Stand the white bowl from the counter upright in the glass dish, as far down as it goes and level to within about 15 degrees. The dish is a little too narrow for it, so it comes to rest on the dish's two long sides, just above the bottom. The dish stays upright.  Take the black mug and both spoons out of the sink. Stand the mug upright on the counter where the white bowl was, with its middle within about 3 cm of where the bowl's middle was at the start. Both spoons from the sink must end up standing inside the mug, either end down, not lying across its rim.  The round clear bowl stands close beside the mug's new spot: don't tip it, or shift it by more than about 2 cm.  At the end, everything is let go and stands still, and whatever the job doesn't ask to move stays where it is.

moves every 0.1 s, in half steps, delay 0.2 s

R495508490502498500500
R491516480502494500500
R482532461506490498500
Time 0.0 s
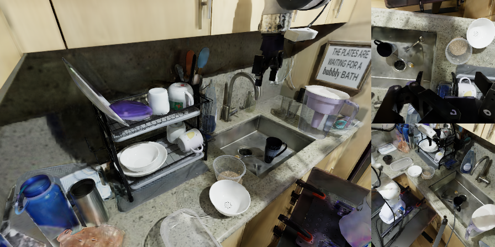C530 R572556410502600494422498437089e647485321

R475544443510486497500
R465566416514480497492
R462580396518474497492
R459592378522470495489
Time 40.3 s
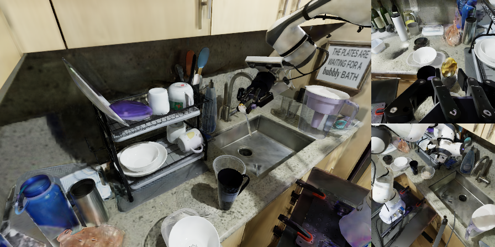C530 R547570392437542435432510573035e632486339

R434488325484482533490
R439502329484482533490
R459530370487486525490
R479552407491490519490
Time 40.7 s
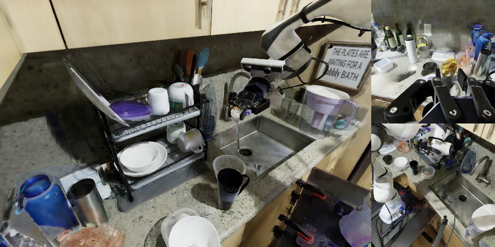C530 R534566367438524425424504565035e630485334

R496564456495496510490
R503570488496500506490
R504570502
R504572504
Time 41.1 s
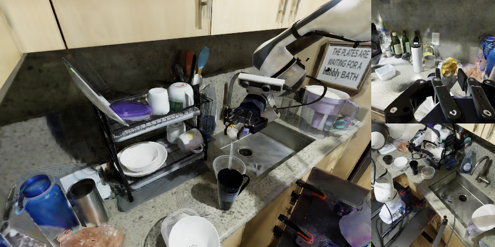C530 R532574356440517422421500561035e628486336

R504590502
R506610498
R508626494
R507636490
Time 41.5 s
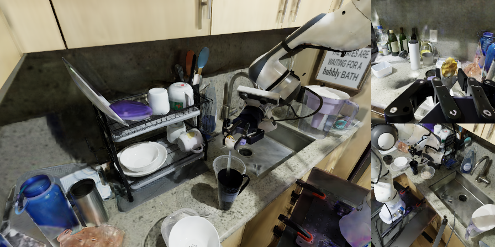C530 R531585358438516423422500563035e626488346

R507624490
R506608494
R504586498500494502490
R502570500502494502490
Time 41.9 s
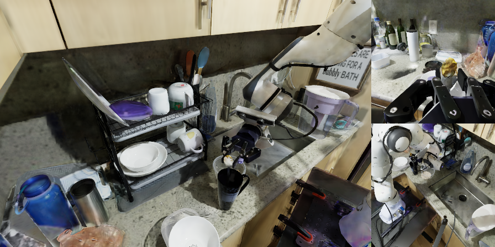C530 R532603357437515424423501564035e622494359

R502544500502494500490
R504524498504494500490
R506510496504494500490
R508504496504494500490
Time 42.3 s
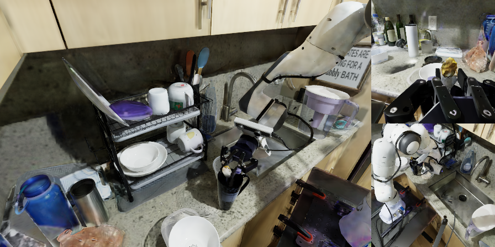C530 R531612358437514424423501564035e620498367

R508504494504494500490
R508504494504494498490
R508502494504494498490
R506502496
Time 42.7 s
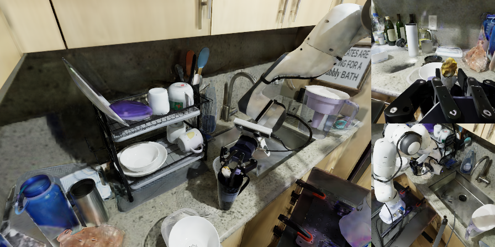C530 R531612357438515423422500563035e619499368

hold
hold
hold
hold
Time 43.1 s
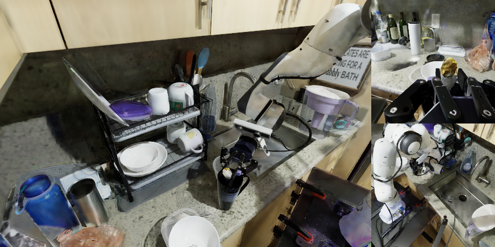C530 R532613357439516422421500561035e619499368

R500496500500500500518
R500494500500500500518
R500494500500500500518
R500496500500500500511
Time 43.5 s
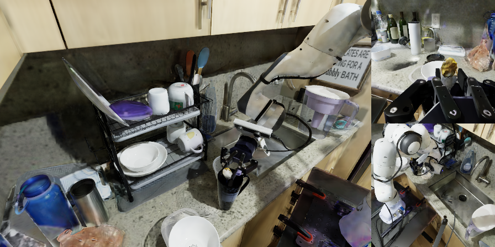C530 R532613357439516422421500561041e619499368

R500496498
hold
R515488515
R528480533
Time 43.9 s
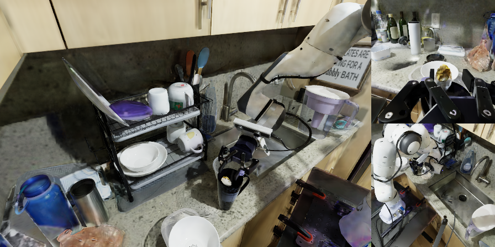C530 R532612357439516422421499561053e619499368

R556464567500500500507
R575448594498500500507
R601452619506500496506
R615462632514498491500
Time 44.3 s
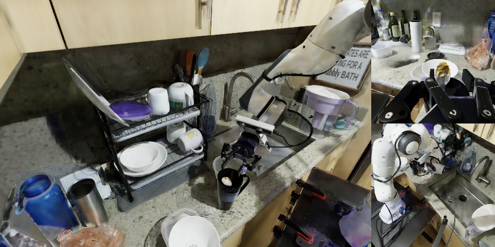C530 R538610364440518422420499560057e622497367

R625480633523494487500
R627492629527490485500
R623514624531488482493
R621532620533486480493
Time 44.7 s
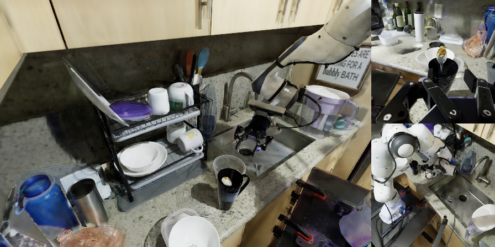C530 R557607385444531424419496558058e628495365

R616558616533486480491
R612580616535486482500
R606604612537486484493
R602622611535486484500
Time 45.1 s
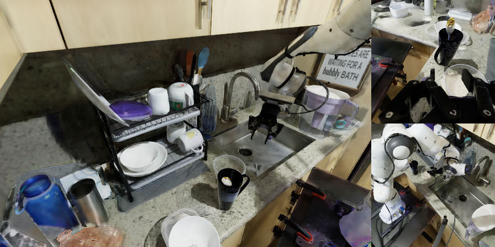C530 R576612403454553429415495552048e631496366

R598638605533484484494
R596646601533484484500
R588654599533484484494
R581660598533484484500
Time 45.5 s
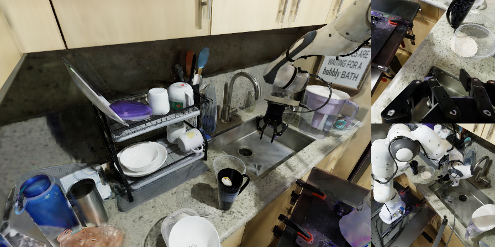C530 R593628420465572440411495546041e631499372

R565668597535482484494
R553674593535480482500
R533684588535480482500
R519690585535480480500
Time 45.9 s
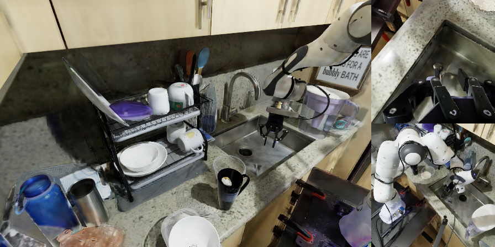C530 R605648435476586455408495539035e630507381

R502688578533482482500
R492684569531482482500
R489656553523486487500
R490628539517488489500
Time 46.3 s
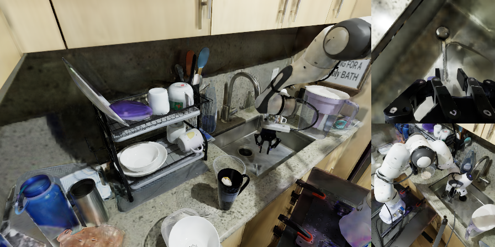C530 R605672448488596473405497531035e624518390

R497588522508494492500
R505556510502496496500
R508536502
R510528495
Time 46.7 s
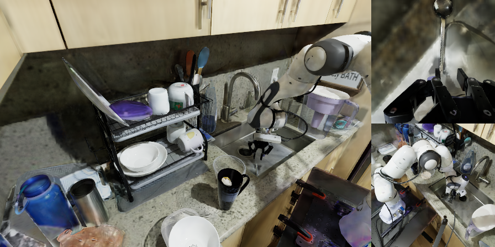C530 R603684453494598481404499526035e619527395

R512528491
R511528487
R509528487
R506522492
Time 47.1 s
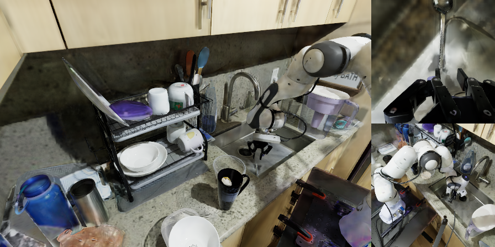C530 R603685454494598481403499526035e618529396

R502512498
hold
R498496502
R496494500
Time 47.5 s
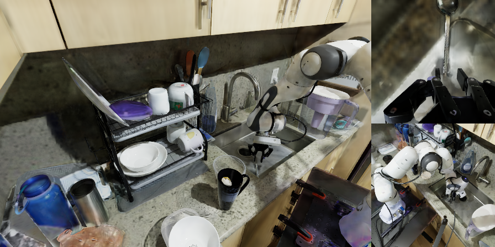C530 R604688453495598479403500526035e618531397

R496496498
R496496496
R498496496
R500496498
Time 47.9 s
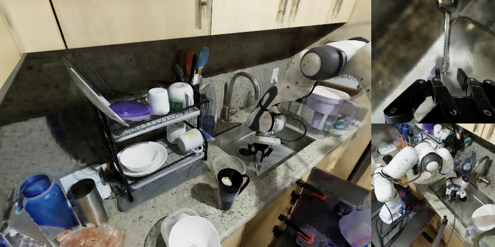C530 R604688453495598480403500526035e618531397

R500496498
R502496498
R500496498
R500496498
R500496498
R500496498
R500496498
R500496498
R502498496
R502498496
R502498496
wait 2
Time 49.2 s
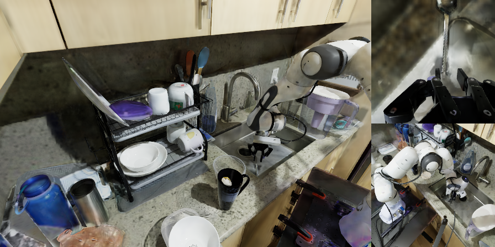C530 R604688453494598480403500526035e618530397

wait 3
R502524496
R502548492500502500500
R503564490
R502576492500504500500
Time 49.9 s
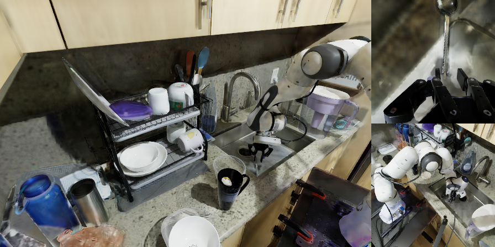C530 R604688452494598479403500526035e618531397

R500568496
R496556502
R493540510
R491528517
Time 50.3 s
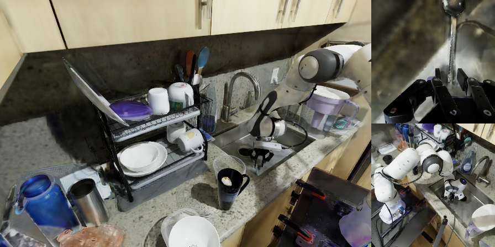C530 R606696449495598479404501526035e618534399

R491522517
R493520516
R493520514502504502490
R493520512502504502490
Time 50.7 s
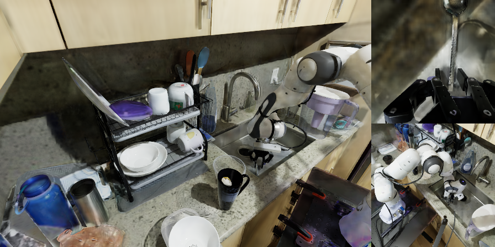C530 R605696449495598479403501526035e618536399

R495520510500502502482
R496516506500502500490
R498510504500500500476
R500508502500500500485
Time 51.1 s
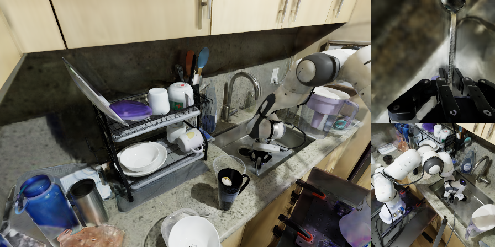C530 R604698451494598480404500528015e618537400

R502508498500500500487
R504508496500500498493
R504490500500500498493
R506474504500500498493
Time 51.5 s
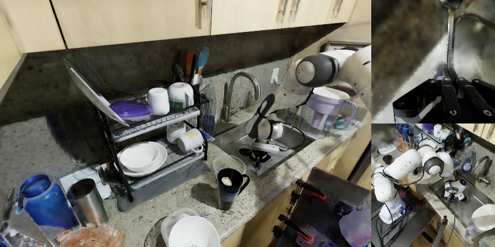C530 R604698451494598480404499528007e618537400

R506450508
R509426510
R508418506
R508416500
R507432488
R507448480494498498493
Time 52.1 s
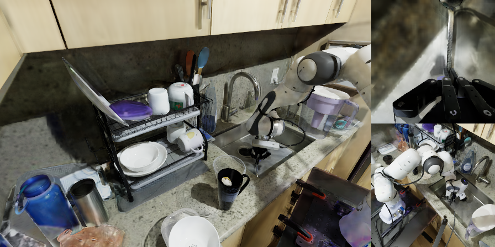C530 R604693456493598482404498528007e619535399

R509462473494498496493
R509468473494498496493
R509470475496498496493
R509470477
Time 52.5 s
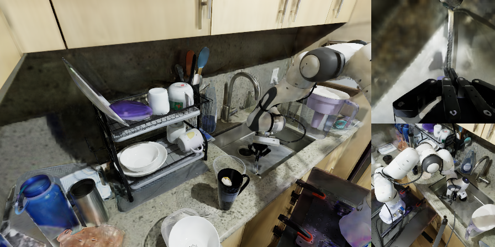C530 R604690456493598482404498528007e619532398

R507470482
R505476486
R502484492
R502494496
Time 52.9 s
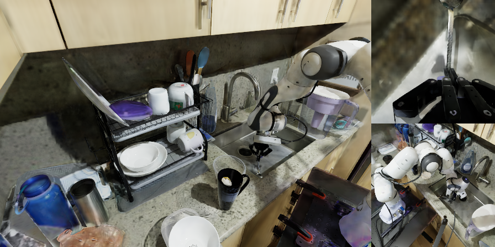C530 R605687454494598480404499528007e619530397

hold
R502508502
R500508504
R498508506
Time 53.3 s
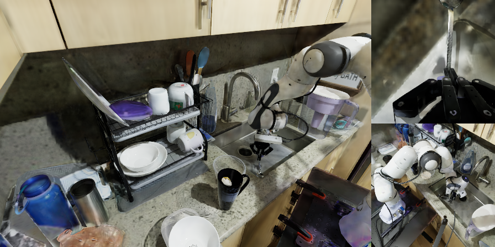C530 R605685453494598480404500527007e619528396

R498508506
R498508506
R498508506
R498508506
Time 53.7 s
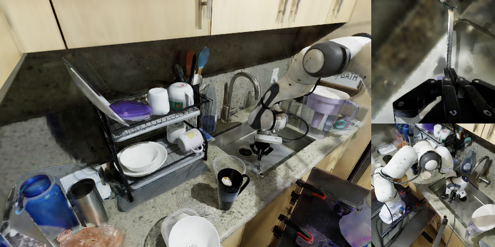C530 R605685452495598480404500527007e619528396

R498506506
R498506506
R498504506
R498504504
R498502504
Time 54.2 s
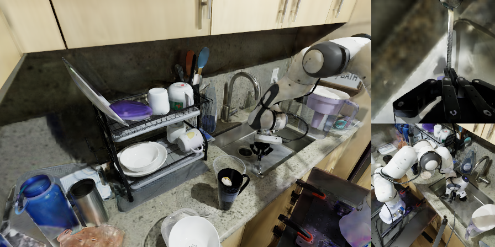C530 R605686453495598480404500528007e618529396

hold
hold
hold
hold
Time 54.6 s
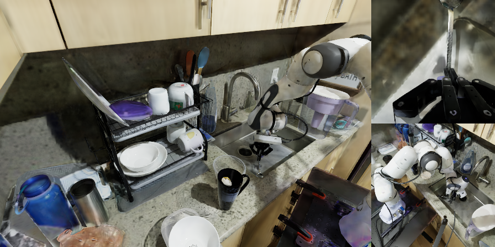C530 R605686453495598480404500527007e619528396

hold
R496480498502494506493
R492458498505486512493
R484418497509472524493
R482380493514462531493
R479342481516452541493
R476320471518448545493
R472314455521444547493
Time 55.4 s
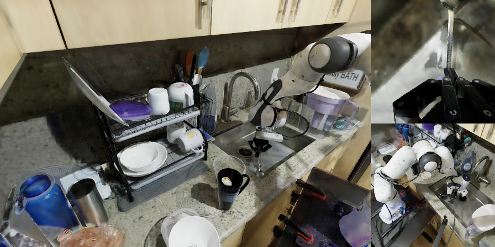C530 R601676456485598484401487511007e625522393

R469316440521442547493
R464326422521440547493
R459334414521438547493
R457344404521438547493
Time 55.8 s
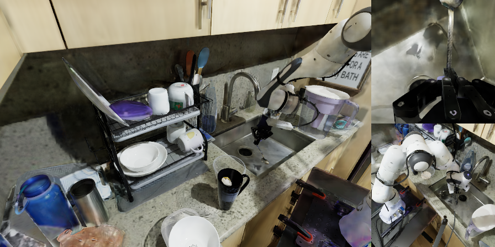C530 R595651454466593488408464482007e635507382

R452350398522440545493
R448358391522440545493
R446364383524440545493
R441368377527442547493
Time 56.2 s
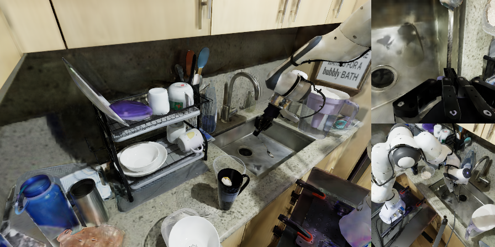C530 R586630443448584483429447453007e639496368

R441372375527442547493
R439374373527442547493
R439374375529444547493
R437374377529444549493
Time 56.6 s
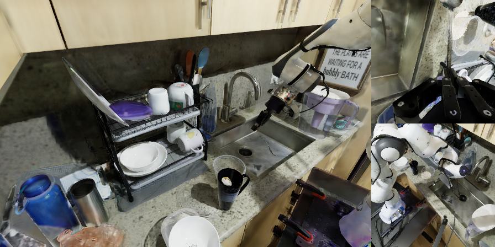C530 R576613426436572473461440430007e636490354

R435376377529446549493
R433378379529446551493
R431378380529446551493
R431382380529446551493
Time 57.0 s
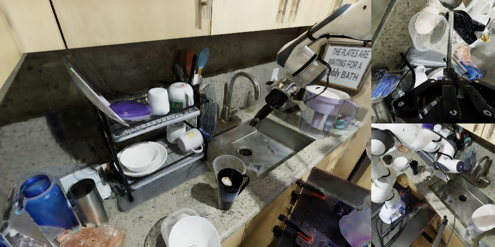C530 R566596409430559460498443418007e633486341

R429384380529446553493
R429392380529446553493
R427398380529446555493
R425410378527446555493
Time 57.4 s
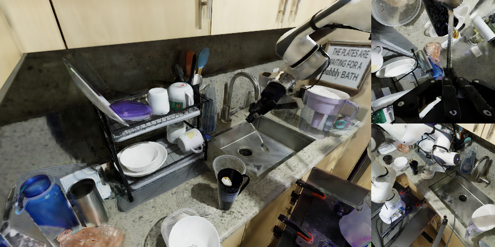C530 R555580392432548445535455418007e630485332

R423418376527446557493
R419442372525448555493
R415462370525448555493
R430500394521456547493
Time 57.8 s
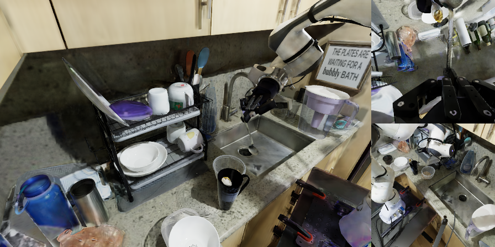C530 R544570373439539431566476429007e629485327

R446528419516464541493
R468546462508480530493
R481558491503492522493
R490562509499498518493
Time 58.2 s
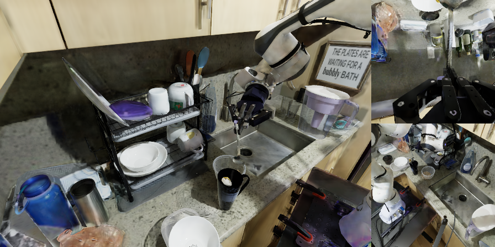C530 R536573358449537422582494444007e628485328

R495564512501500514493
R494580508501500512493
R494598504503498510493
R494614500502498508493
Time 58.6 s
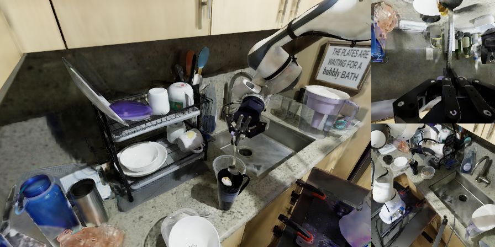C530 R536583359448534422582497443007e627486338

R494626496500498508493
R492614496501498510493
R492602496501498510493
R492580500501498510493
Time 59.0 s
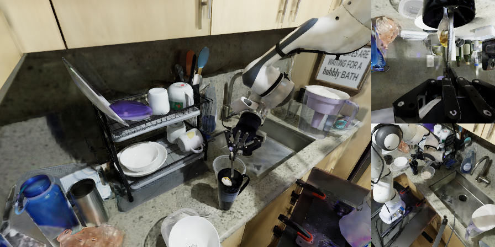C530 R536601359448535422582497443007e625490350

R492564502502498508493
R490538507502498508493
R490518507504498508493
R492506506504498508493
